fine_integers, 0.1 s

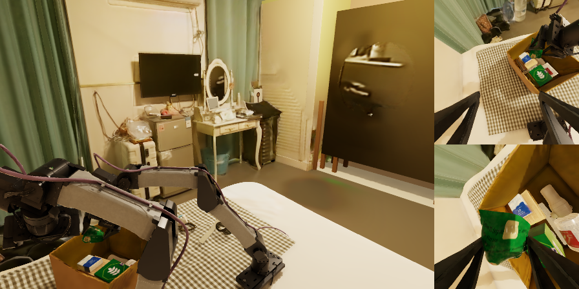R 366 197 213, 32 43 -84, -33 -78 -53, 64. L 230 340 361, 65 -6 -76, -25 -96 -13, 89. Camera -439 409 772, 68 -66 -32, -69 -72 0
36565,19691,21252,-25414,5613,-3165,6376,22992,34021,36148,-28787,4368,-10746,8942

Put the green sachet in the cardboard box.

38183,21673,16857,-25488,6032,-3347,5818,22992,34021,36148,-28791,4370,-10761,8960
